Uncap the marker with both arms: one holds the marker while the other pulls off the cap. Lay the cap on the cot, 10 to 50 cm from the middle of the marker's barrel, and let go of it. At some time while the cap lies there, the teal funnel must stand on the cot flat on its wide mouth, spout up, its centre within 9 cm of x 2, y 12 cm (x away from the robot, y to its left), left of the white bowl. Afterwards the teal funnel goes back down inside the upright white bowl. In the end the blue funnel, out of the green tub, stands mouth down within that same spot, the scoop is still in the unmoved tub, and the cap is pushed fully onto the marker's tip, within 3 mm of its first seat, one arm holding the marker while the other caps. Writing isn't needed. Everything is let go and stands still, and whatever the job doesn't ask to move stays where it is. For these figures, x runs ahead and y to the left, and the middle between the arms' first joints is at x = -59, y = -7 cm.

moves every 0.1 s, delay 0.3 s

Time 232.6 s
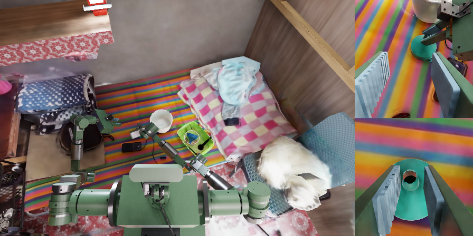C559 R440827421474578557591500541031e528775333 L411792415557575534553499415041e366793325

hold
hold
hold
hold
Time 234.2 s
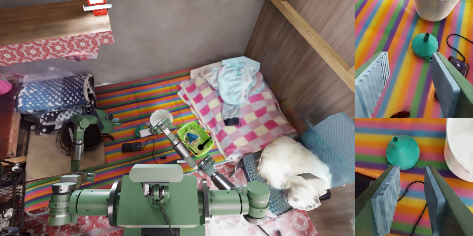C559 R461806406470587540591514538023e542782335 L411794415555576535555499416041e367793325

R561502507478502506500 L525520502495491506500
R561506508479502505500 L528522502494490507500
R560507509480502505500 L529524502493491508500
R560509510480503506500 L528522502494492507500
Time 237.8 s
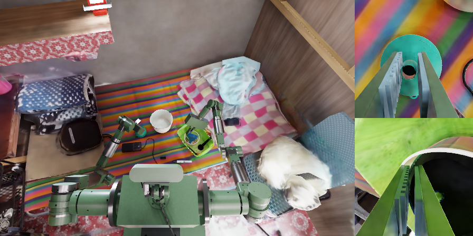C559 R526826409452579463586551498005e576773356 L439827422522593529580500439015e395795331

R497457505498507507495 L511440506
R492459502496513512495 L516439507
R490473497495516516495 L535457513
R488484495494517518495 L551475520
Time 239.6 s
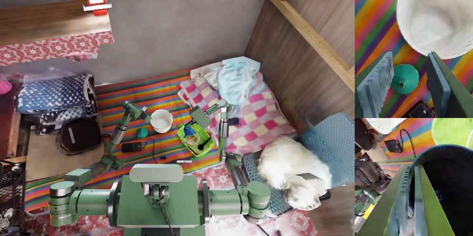C559 R520798410421557476562572468005e575781348 L453797426523593528579499439036e407782347

R485487492493521520495e475528451 L480526486
R485487492493521520495e470523448 L481525487
R487489493493519519495 L484522489
R488490493493518518495 L486518490
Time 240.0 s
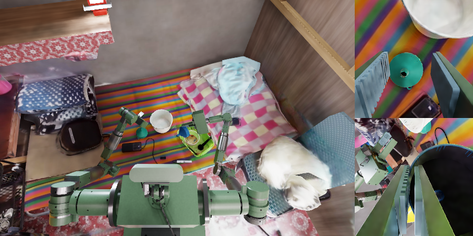C559 R514793408405531498527581448005e567792332 L446806421523593528579499439040e402789340

R490492494495513514495 L490513493
R493495495497509510495 L493510494
R497498499498505504495e495503485 L497505497
Re503503494 L499502499
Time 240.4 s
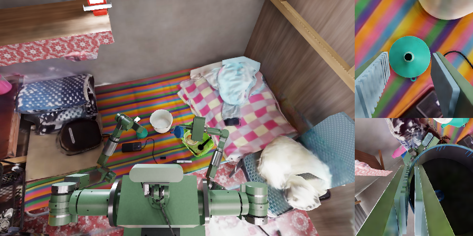C559 R509788405403506523490577438005e554799313 L440814417523593528579499439040e396794333

hold
hold
hold
L501508503
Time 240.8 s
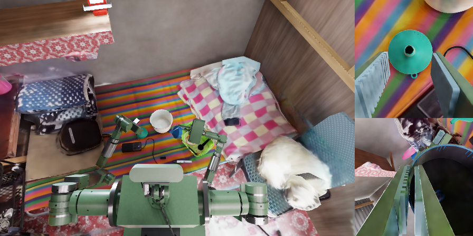C559 R508787405404501529481575437005e550800307 L439816416523593528579499439040e395795331

L503517506
L504521506
L504520506
L504519506
L504517505
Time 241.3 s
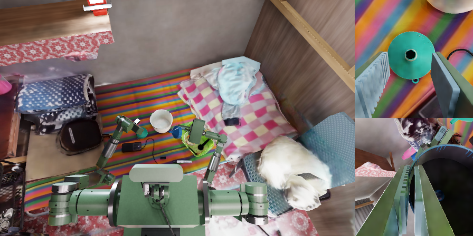C559 R508787405404501529481575437005e550800307 L440820418523593529580499439040e395796330

L502509502500501500460
L501503500500501500460
L500500500500500500476
L500500500500500500486
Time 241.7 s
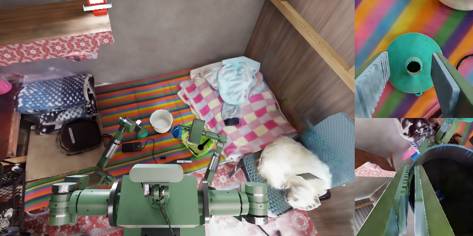C559 R508787405404501529481575437005e550800307 L440827420523593528580499439033e395796329

L500500500500500500486
L501500500500500500486
hold
hold
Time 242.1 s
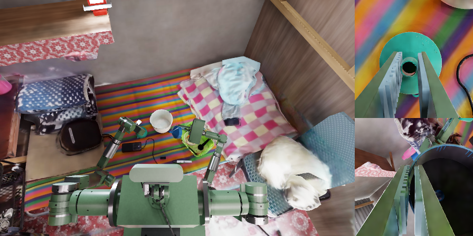C559 R508787405404501529481575437005e551800307 L441828420523593528579499439015e395796329

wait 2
L501488501
L503475501
L505458503
L506447503
L511440506
L515438508
L533456516
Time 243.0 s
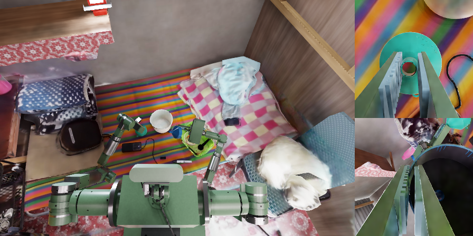C559 R508787405404501529481575437005e551800307 L442816420522594528579499439015e397792335

L550475522
L558489524
L559494526
L551515522
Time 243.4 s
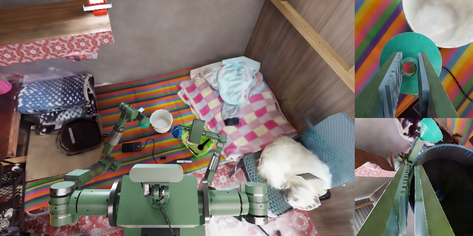C559 R508787405404501529481575437005e551800307 L452796425522593528579499439015e406782347

L543532518e511489506
L523548508e496504498
L504555503
L498548500
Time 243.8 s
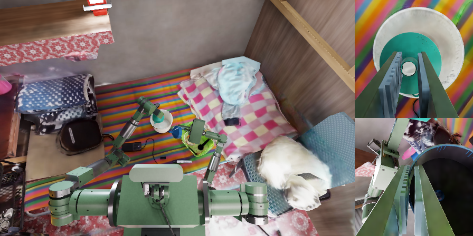C559 R508787405404501529481575437005e551800307 L475798435523593528579499439015e419773352

L500537499
L500525499
L500517499e490502501
L500515500e489500503
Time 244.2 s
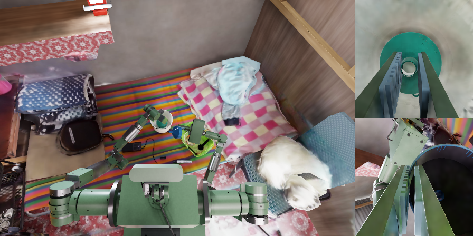C559 R508787405404501529481575437005e551800307 L479818436523593528579499439015e417777350

L499514501
L499507500500500500526
L500502499500500500526
L500500500500500500517
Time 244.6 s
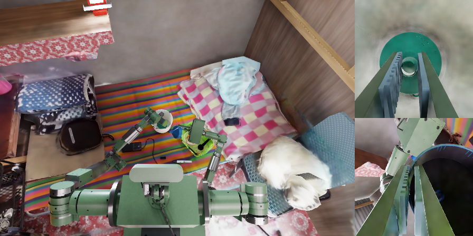C559 R508787405404501529481575437005e551800307 L479826436523593528579499439015e414779349

hold
hold
hold
hold
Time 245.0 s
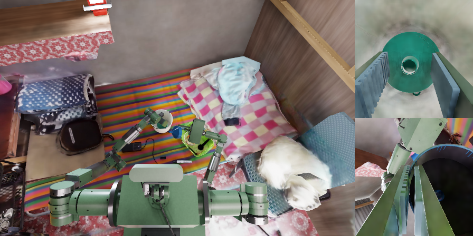C559 R508787405404501529481575437005e551800307 L479827437523593528579499439040e414778349

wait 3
L500488500
L500475500
L500458498501500499500
L499446496502501499500
L497447480505506493500
L495452464509510487500e468524483
L491465451510512485500e460536468
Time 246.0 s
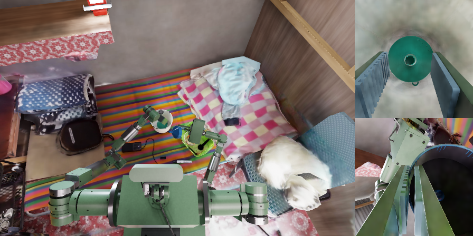C559 R508787405404501529481575437005e551800307 L478814435524593528579499438040e413778350

L491469445512513483500
L491472442512514482500
L491472443512514482500
L494473445513514481500
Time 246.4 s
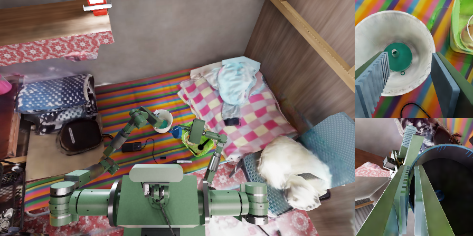C559 R508787405404501529481575437005e551800307 L477793420546581536568494427040e402786342

L498474446513515480500
L515489466512514482500
L530502486511512483500
L530507499507509487500
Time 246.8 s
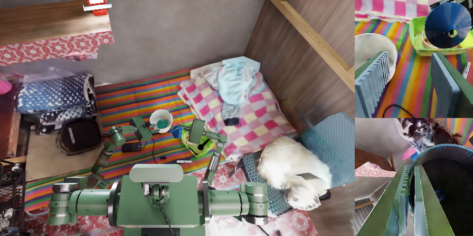C559 R508787405404501529481575437005e551800307 L475780397573557537548494413040e388799323

L524508505504506492500
L512504504502502497500
L503501501
hold
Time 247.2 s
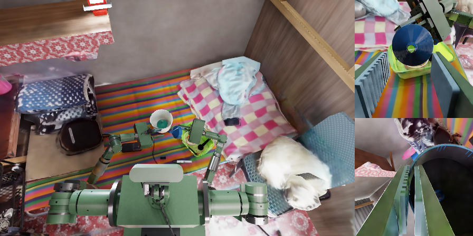C559 R508787405404501529481575437005e551800307 L485781391589535530533499405040e384804310

hold
hold
L507504502
L515507504500501499500
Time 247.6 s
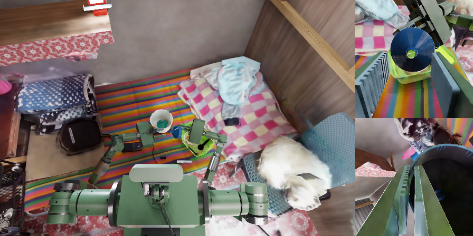C559 R508787405404501529481575437005e551800307 L487781392589534530532500405040e385804310

L518508504
L518507505
L516505505
L515504505
L508502503500500500460
